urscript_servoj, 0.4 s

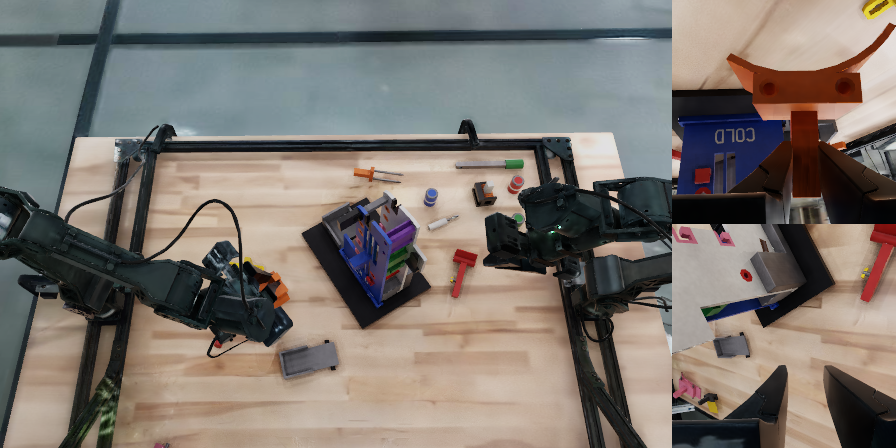R joints -3 49 52 -58 -1 89, 9 -236 219, 2 58 -82, -3 -82 -58, 19. L joints -17 85 48 -31 -37 135, 14 132 124, 49 -47 -73, 77 63 11, 13. Camera -310 11 1041, 43 1 -90, 0 -100 -1
servoj([-0.0531, 0.8555, 0.9089, -1.0197, -0.0176, 1.5526]) # right
rq_move(194) # right
servoj([-0.2911, 1.4810, 0.8455, -0.5443, -0.6430, 2.3558]) # left
rq_move(215) # left

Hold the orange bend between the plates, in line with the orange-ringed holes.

rq_move(193) # right
servoj([-0.3843, 1.4949, 0.8184, -0.4977, -0.6906, 2.3381]) # left
rq_move(255) # left
